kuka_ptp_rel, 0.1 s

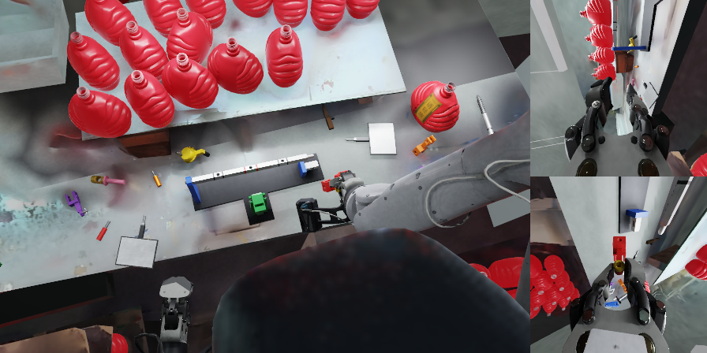R joints 37 -68 -71 -122 -24 24 34, 391 -205 125, 49 -2 -87, 87 2 49, 18. L joints 65 -28 10 -120 160 33 -68, 272 186 151, 95 -26 -17, -17 2 -98, 23. Camera 163 35 1042, 31 -8 -95, -26 -97 0

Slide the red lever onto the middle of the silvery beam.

R: PTP_REL {A1 -0.37, A2 2.33, A3 0.21, A4 -0.34, A5 0.47, A6 1.66, A7 -1.44}
R: GRIP(0.0)
L: GRIP(24.1)
